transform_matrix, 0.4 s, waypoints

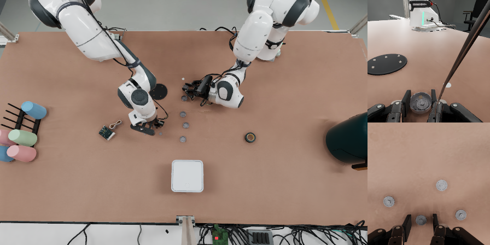R 500 -162 12, 0 -1 -100, -31 -95 1, 38. L 252 18 14, -46 -82 -35, -87 49 0, 36. Camera 855 22 1061, -33 -1 -94, -1 100 -1
right matrix: 0.952 -0.305 0.002 0.500 -0.305 -0.952 -0.007 -0.162 0.004 0.006 -1.000 0.012; gripper: 0.038
left matrix: -0.168 -0.870 -0.463 0.252 -0.304 0.493 -0.815 0.018 0.938 0.004 -0.348 0.014; gripper: 0.036

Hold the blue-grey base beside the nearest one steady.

right matrix: 0.953 -0.304 -0.005 0.500 -0.304 -0.953 -0.004 -0.162 -0.003 0.005 -1.000 0.011; gripper: 0.000
left matrix: -0.169 -0.870 -0.463 0.252 -0.305 0.493 -0.815 0.020 0.937 0.004 -0.348 0.017; gripper: 0.057
